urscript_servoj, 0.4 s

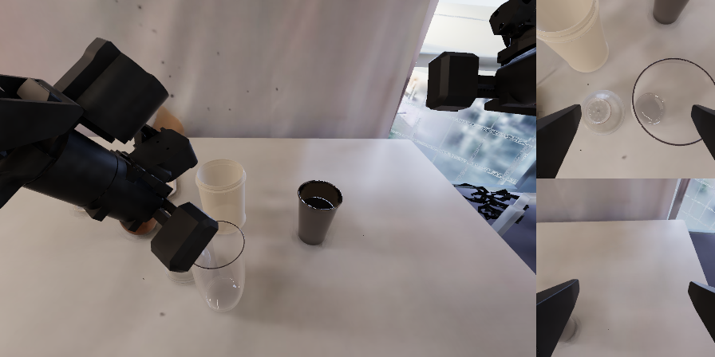R joints -1 70 75 -44 -1 1, 356 -303 322, 78 1 -62, 0 -100 -3, 86. L joints -41 72 58 -44 0 0, 241 95 186, 40 -34 -85, -66 -76 0, 86. Camera -2 -14 461, 78 -2 -63, 0 -100 3
servoj([-0.0144, 1.2234, 1.3166, -0.7643, -0.0210, 0.0132]) # right
rq_move(0) # right
servoj([-0.7110, 1.2612, 1.0094, -0.7656, -0.0023, 0.0070]) # left
rq_move(0) # left

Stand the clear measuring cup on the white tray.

servoj([-0.7096, 1.2833, 0.9654, -0.6937, -0.0008, 0.0066]) # left
rq_move(113) # left
